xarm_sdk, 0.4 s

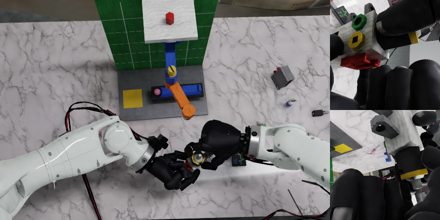R 312 -114 189, -57 51 -64, -66 -75 -1, 31, tips -18 -134 199, -6 -169 191, -30 -137 94, -13 -136 82, 2 -128 80. L 305 -105 131, 47 -73 -49, -84 -54 0, 33, tips -36 144 188, -25 178 183, -29 139 86, -18 136 76, 1 130 70. Camera 165 -24 1124, 29 0 -96, -2 -100 0
right.set_servo_cartesian([311.7, -113.8, 188.7, -179.5, 50.0, -41.3])
right.set_gripper_position(286)
right.move_thumb(-17.9, -134.5, 198.8)
right.move_index(-5.7, -169.3, 191.4)
right.move_middle(-29.7, -137.5, 94.5)
right.move_ring(-13.3, -136.2, 82.5)
right.move_little(1.9, -128.4, 80.2)
left.set_servo_cartesian([305.1, -104.6, 131.4, -180.0, -60.8, -57.2])
left.set_gripper_position(299)
left.move_thumb(-35.8, 144.1, 188.0)
left.move_index(-24.9, 177.9, 183.2)
left.move_middle(-28.9, 138.8, 85.5)
left.move_ring(-17.9, 135.7, 75.6)
left.move_little(1.0, 130.2, 69.6)

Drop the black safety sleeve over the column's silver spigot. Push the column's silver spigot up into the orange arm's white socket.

right.set_servo_cartesian([311.8, -113.6, 189.0, -179.6, 50.1, -41.3])
right.set_gripper_position(447)
right.move_thumb(-25.0, -127.7, 201.1)
right.move_index(-12.2, -179.9, 196.9)
left.set_servo_cartesian([305.0, -104.5, 131.2, -179.9, -60.8, -57.3])
left.set_gripper_position(0)
left.move_thumb(-35.9, 144.3, 188.0)
